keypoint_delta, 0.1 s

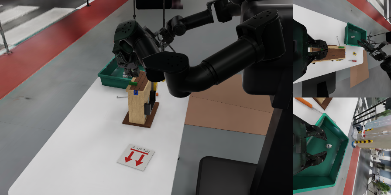R -74 729 1541, -75 64 -14, -18 0 98, 50. L -59 602 1134, 13 83 55, 97 0 -23, 0. Camera 837, 0 54 84, 100 0 0

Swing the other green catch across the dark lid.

R500500500501500496499500504 L497500533498500500498500500
